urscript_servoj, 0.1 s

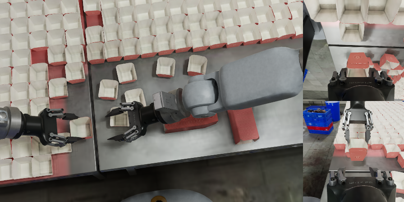R joints 16 65 -105 99 65 11 -4, 332 118 86, 0 83 -56, 100 0 1, 63. L joints 29 -11 44 -101 144 3 -48, 335 193 101, 0 -71 -70, 100 3 -2, 53. Camera 98 30 1031, 30 -4 -95, -14 -99 0
servoj([0.2721, 1.1283, -1.8283, 1.7280, 1.1378, 0.1905, -0.0781]) # right
rq_move(98) # right
servoj([0.5040, -0.1934, 0.7704, -1.7640, 2.5143, 0.0552, -0.8394]) # left
rq_move(122) # left

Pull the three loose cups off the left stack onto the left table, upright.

servoj([0.1926, 1.1489, -1.7966, 1.6675, 1.1149, 0.2473, -0.0760]) # right
rq_move(99) # right
servoj([0.5177, -0.2016, 0.7820, -1.7218, 2.5598, 0.1250, -0.8426]) # left
rq_move(127) # left
